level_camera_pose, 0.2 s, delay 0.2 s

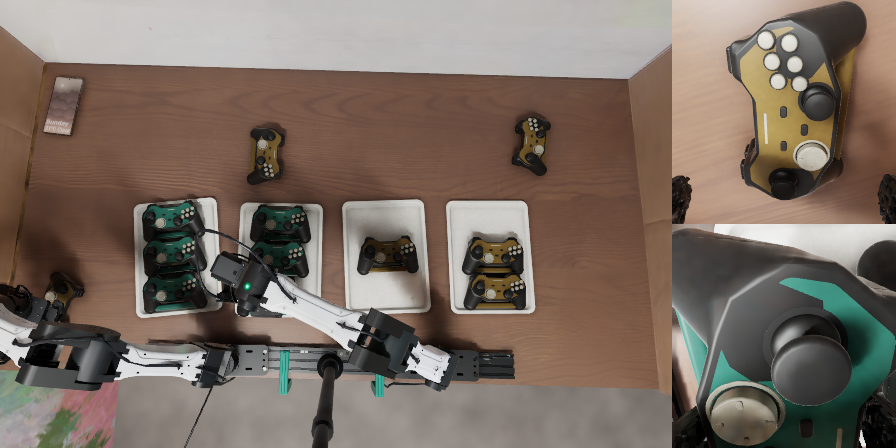R -139 1050 17, -5 99 -10, 2 10 100, 63. L -653 1043 -13, -9 100 3, -95 -9 31, 92. Camera 1147, 1 99 17, 100 -1 0
R465763254495599490502510600063 L337761247491600503405491531092

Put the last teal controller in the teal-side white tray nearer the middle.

R467771255500599488501512599022
